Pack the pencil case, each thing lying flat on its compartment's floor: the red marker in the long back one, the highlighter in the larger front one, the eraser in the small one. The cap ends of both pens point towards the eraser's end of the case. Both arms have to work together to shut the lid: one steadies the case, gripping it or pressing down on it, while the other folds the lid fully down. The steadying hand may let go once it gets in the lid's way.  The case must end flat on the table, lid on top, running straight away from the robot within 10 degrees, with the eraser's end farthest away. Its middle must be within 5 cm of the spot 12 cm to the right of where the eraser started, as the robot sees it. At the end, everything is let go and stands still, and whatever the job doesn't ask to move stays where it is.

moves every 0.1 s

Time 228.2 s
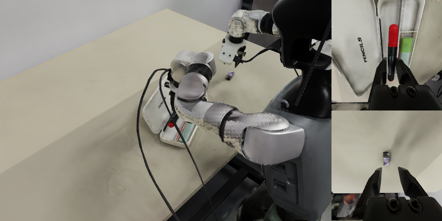C541 R557657491499598520413489548034e587602448 L511659429493599510591510459017e516611386

R502509501500501500500 L494503501501498502490
R505519503500503500500 L494510501501498502490
R505524504500504500500 L494516501501498502490
R505523505501505500500 L492516502501497503490
R503517505501504501500 L492512502502497503490
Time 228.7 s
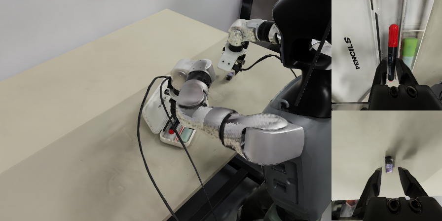C541 R558666491500598520415490551034e585607448 L511665429493599510591510460017e517615386

R502512504501504501500 L492508502501498503490
R501505503 L493502502501498503490
R501501501 L493498502501498503490
L494497501
L494497501
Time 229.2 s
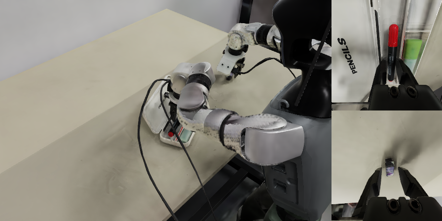C541 R559668491500598520416489553034e584609447 L510667429493599511592511461017e517617385

L494497501
L494497501
L494497501
L494497501
L494497501
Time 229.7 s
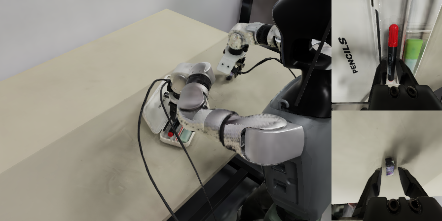C541 R559668492500598520416489553034e585609447 L510667429492599511592511462017e517617385

L495497501
L497497501
L498498501
L498498501
L498497501
L498498501
L499498501
L499498501
L499498501
L499498501
L499498501
L499498501
L499498501
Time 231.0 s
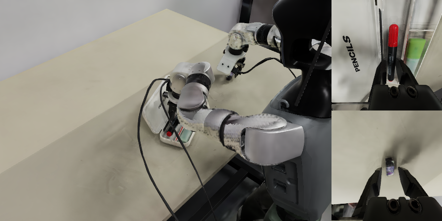C541 R559668492500598520416489554034e585609447 L509667429491599511592513462017e517617386

hold
hold
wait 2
R500500500500500500466 L500500500500500500514
R500500500500500500466 L500500500500501500509
R500500500500500500481 L500500500500501500505
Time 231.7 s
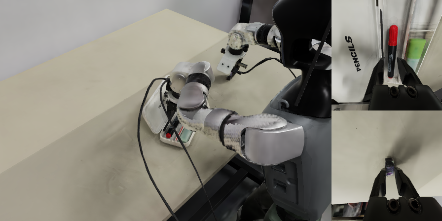C541 R559668492500598520416489554016e585609447 L509667430491599511592513462025e517617386

R500500500500500499485
R500500500500500499485
R500500500500500500485
L501492500
L501483500
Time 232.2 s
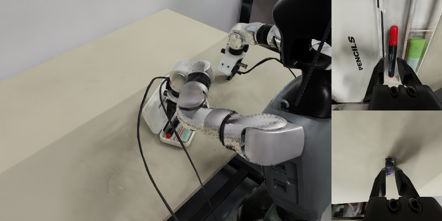C541 R559668492500598520416489554016e585608447 L508665430490599512591514462025e516616384

R499491500 L498474489504500497500
R500482500 L496470478508501493500
R494470492499499499490 L495477462515503487500
R487464483499497499490 L498486454520506483500
R475476464498495498490 L493489451525507482500
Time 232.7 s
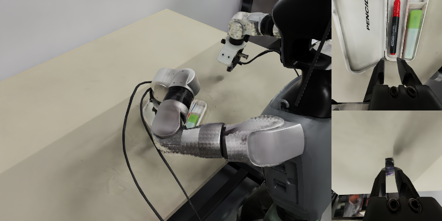C541 R557657490501598521416489553016e588602448 L501658413503596527594507465025e504617363

R466492450497494497490 L489483457529508483500
R461501441497493496490 L482480461531508484500
R462501442498494496490 L475477464531507485500
R462501443498494497490 L475477473527505488500
R463500444498494497490 L476479479523503491500
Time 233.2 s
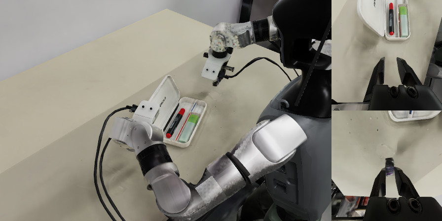C541 R541657465505598518410496544016e582599447 L492654395526577558592499460025e506623333

R463499445498494497490 L486485489514502495500
R463499445499495497490 L493491494507500497500
R470499455499496498490 L499495498503500498500e499491494
R477498466499498499490 L500497498e499490494
R487497484
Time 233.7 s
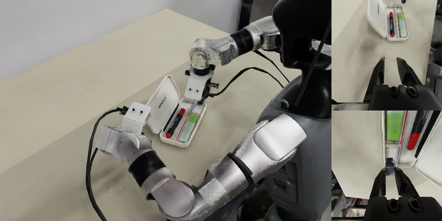C541 R528657445508598516407502537016e568600442 L489651392529572563591500458025e507622330

R492497493
R496497498
R496497497 L499498499
R496497497
R496497497
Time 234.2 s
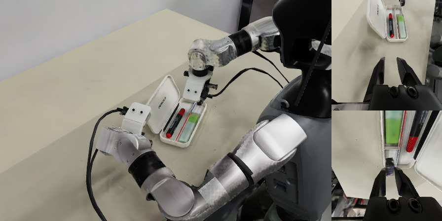C541 R528657445509598516408502538016e567600441 L490651392530571564591499458025e507621330

R496497497
R495497497
R495497497
R496497497
R496497497
R496497497
R495497497
R495497497
R496504497
R496512497500499501490
R496518497500500501490
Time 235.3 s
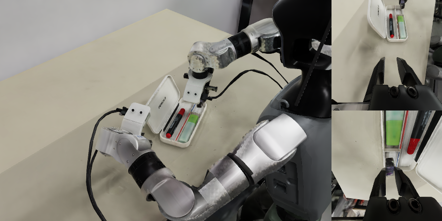C541 R528660444509598515408503538016e567602441 L490651392530570564591499459025e507621330

R497519498
R497514499
R496510499501500502490
R496505499
R496503499
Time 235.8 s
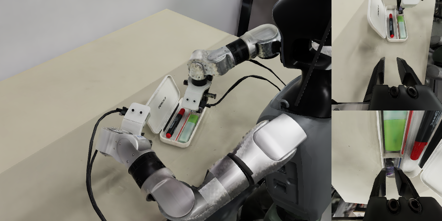C541 R528665444508599515408502540016e566605440 L490651392530571564591499459025e507621330

R497501498e497498498
R496500498e497496498
R497499498
R497499497
R496499497
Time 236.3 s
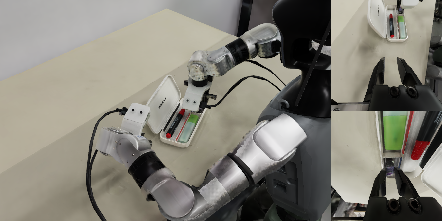C541 R528666444509598516408502540016e566604440 L490651392530570564591499459025e507621330

R496498498
R496498497
R496498497
R496498497
R496498497
R496498497
R496498497
R496498497
R496498498
R497498499
R498499499
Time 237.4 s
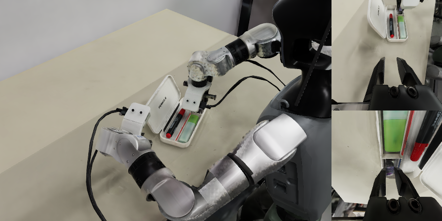C541 R528666444508598516408501539016e565604440 L489651392530570564591499459025e507621330

R498499499
R498499499
R498499499
R498499499
R498499499
R498499499
R498499499
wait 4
R500500500500500500514
R500500500500500500507
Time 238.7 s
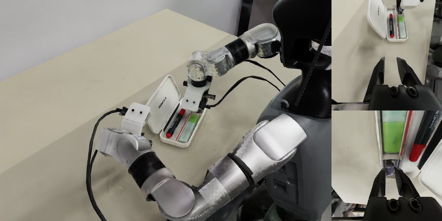C541 R527666443508598516408501539020e565604440 L489651392530570564591499459025e507621330

hold
hold
hold
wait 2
R500493500
R500486500
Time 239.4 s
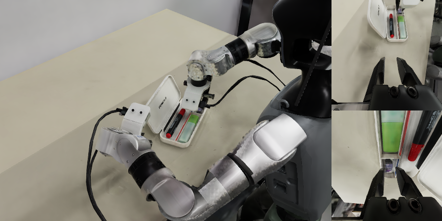C541 R527664444507598516408501539022e566604440 L489651392530570564591499459025e507621330

R501482500497514508500
R502482501493529516500
R501488500490540522500
R501494498489543524500
R500497498489544525500
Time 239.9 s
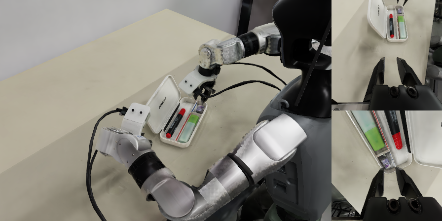C541 R527660444486599507438486577022e573607444 L489651392530570564591499459025e507621330

R499495501489544526500
R498493503490545527500
R498491504491545528500
R500491498488543527500
R500493497487544528500
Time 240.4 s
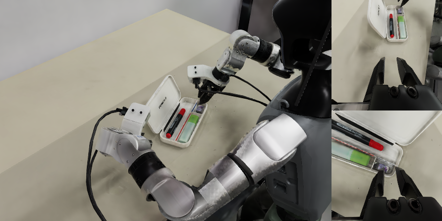C541 R527661446456589515507487599022e583623443 L489651392530570564591499459025e507621330

R499490498489537524500
R499487505494529520500e524518492
R498490501497515512500e516505499
R498495497498505506500
R499500493
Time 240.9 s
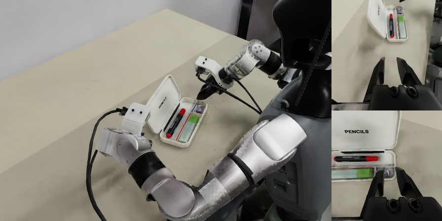C541 R526657447444579525541500591022e590632439 L489651392530570564591499459025e507621330

R501502495
R502502495
R502502496
R502502496
R502502496
R502502496
R502502496
R502502496
R502502496
R501502496
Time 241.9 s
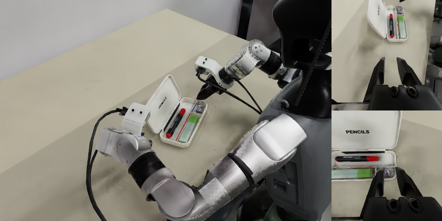C541 R526657447444579525541500591022e590632439 L489651392530570564591499459025e507621330

R502502496
R501506496500499499540
R501509495500499499540
R500513496500499499533
R500515497500499500514
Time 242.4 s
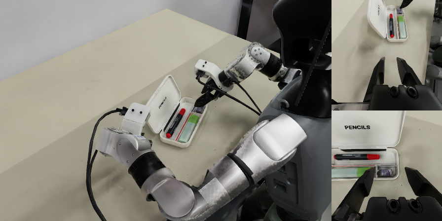C541 R526660446444579523540501592066e590634438 L489651392530570564591499459025e507621330

R500516497501499500505
R500517497
R499514497
R500512498
R500508498
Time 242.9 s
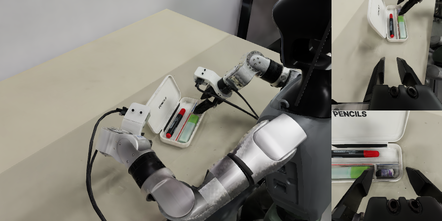C541 R526666446444579524540501592068e592636436 L489651392530570564591499459025e507621330

R500505498
R500503497
R501502497
R501502497
R501502498
R501502497
R501502498
R501502498
R501502498
R501502498
R501502498
R501502498
R501502498
R501502498
R501501498
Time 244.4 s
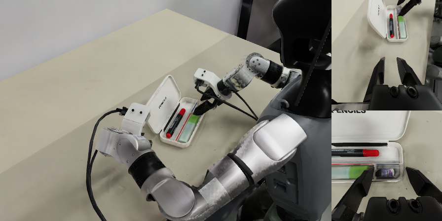C541 R526667445444579524540501592068e592636436 L489651392530570564591499459025e507621330

hold
hold
hold
R500501499500500500460 L500500500500500500475
R500502499500500500460 L500500500500500500475
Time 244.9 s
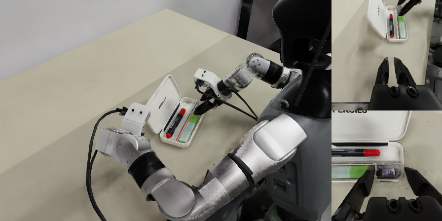C541 R526666445444579524539501592062e592635436 L489651392530570564591499459005e507621330

R496502503500495500460 L500500500500500500489
R491501506500490500460
R484501512500481499460
R479502517500476499490
R476502520500473499490
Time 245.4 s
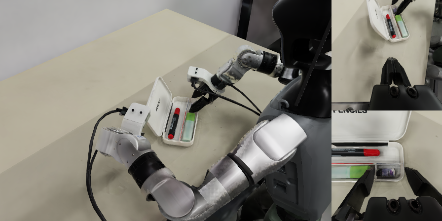C541 R520666449440579509516501599063e588628441 L489651392530570564591499459000e507621330

R475502520500472500490 Le499494498
R476502521501472500490 Le499493498
R478503524502472500490
R483503522502477499490 L501500502
R489503520502482498490
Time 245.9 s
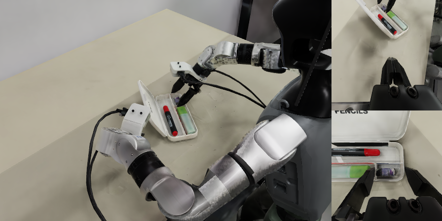C541 R508666455440578482475502597063e574618442 L490651392530571564591499459000e507620330

R498503516502492498490 L497500510501497500500
R504504513502498498490 L494501518503495500500
R506503507 L488504532504490499500
R505503507 L484508540504487498500
R505503505 L481509545504485498500
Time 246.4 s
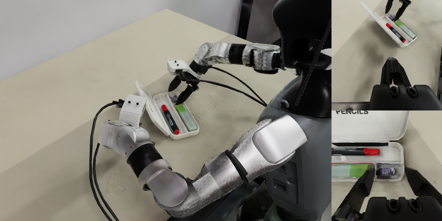C541 R507666457441578479468502595062e568617439 L486651405524565572595499470000e505624337

R505503506501502498490 L480511544504484499500
R504503505501502498490 L492507538503487499500
R504503505501502498490 L505502533502490500500
R504503505501502498490 L520495523500495501500
R504503505 L531489518
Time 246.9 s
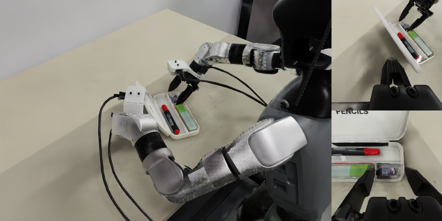C541 R507666457441578479468502595062e568617439 L486653419512563577599499486000e505629347

R504503505 L537487515
R504503505 L539491513
R504503505 L539494513
R504503505 L538495512
R504503505 L537498512
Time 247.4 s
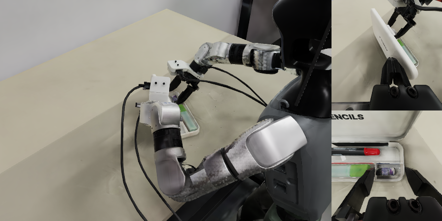C541 R507666457441578479468502595062e568617439 L502651425512562577599499486000e508632351

R504503505 L537501511
R504503505 L530503509
R504503505 L524504506
R504503505 L513503503
R504503505 L509501502
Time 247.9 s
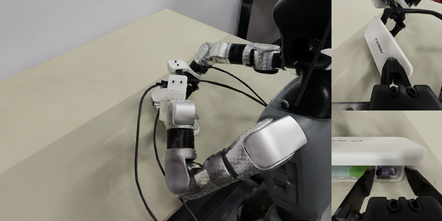C541 R507666457441578479468502595062e568617439 L511652427511562577599499486000e511637355

R503502504 L506500502
R503502503 L506500502
R502502503 L506500502
R502502503 L506500502
R503502503 L506500502
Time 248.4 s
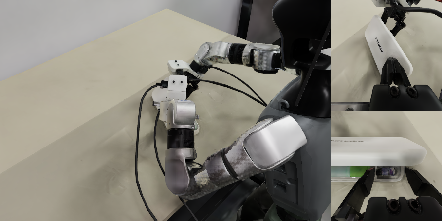C541 R507666457441578479468502595062e568617439 L511652427511563577599499487000e511637355

R502502502 L505499502
R502502503 L505499502
R502502503 L505500502
R502502502 L505500502
R502502502 L505499502
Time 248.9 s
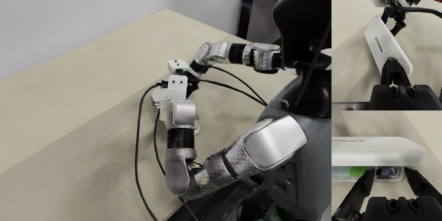C541 R507667457441578479469502595062e568617439 L511652427511563577599499487000e511637355

R502502502 L505499502
R502502503 L505500502
R502502502501501499514 L505500502
R502502502501501499509 L505500502
R502502502501500499506 L505500502
R502502499 L505500502
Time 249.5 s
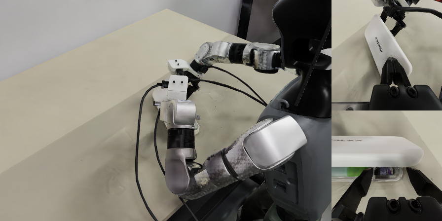C541 R507667458441579481470501595071e569617439 L511652428511563577599499486000e511637355

R502502499 L504499501
R501502499 L503498501
R502498500 L502498501
R503494500
R508487501
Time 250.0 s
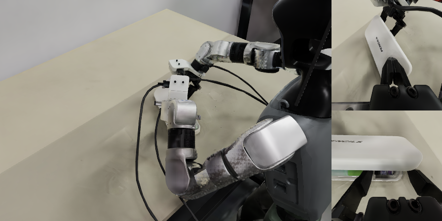C541 R509666459443580481470501595071e571616440 L512652428512563577599499485000e512637355

R512480502
R519476502 L510506503
R522474501498498503500 L518513506
R518476499497498504500 L519521505
R512478497497498504500 L513524502
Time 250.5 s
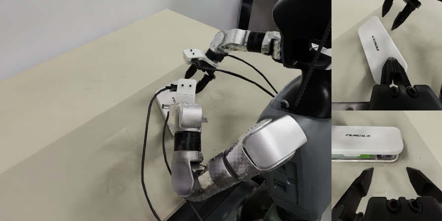C541 R521660463445582483471500596071e582613446 L518657429513563577599498484000e515640355

R503484495498498504500 L508524498
R497488495498498504500 L504523496
R494491496498498504500 L501515497
R494491498499499504500 L499507499
R491490487500499501500 L499498494
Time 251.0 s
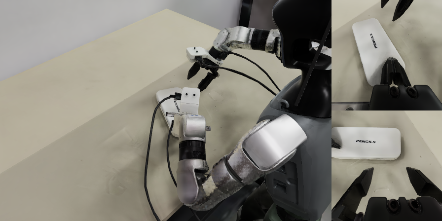C541 R523659462445582482470501595071e584612447 L520662429513561578599500484000e517643352

R489489476501499497500 L498490490
R483487458503500491500 L489478479
R479487446504500487500 L481468472
R471492441503499488500 L469472463
R467497449502501490500 L462478460
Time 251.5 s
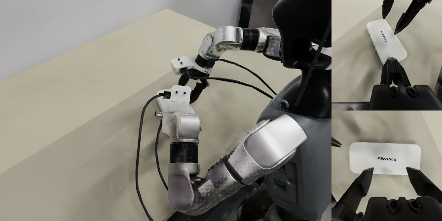C541 R513656443459590486469500595071e573609443 L510654417511564576599501485000e512637345

R458500458501502495500 L456481459e489469453
R453502466 L454481461503500498500e494469458
R459502477 L453481461503500498500
R466501486500502502500 L452480461503500498500
R480497496 L458483466
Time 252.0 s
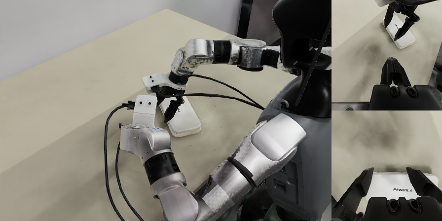C541 R497658428463592486470502595071e555608429 L491647399513563577599498484000e509625329

R489496501 L464487472
R495494502 L479493484
R495494498 L488496491
R495494497501498503500 L494497496
R495494497501498502500 L495498497
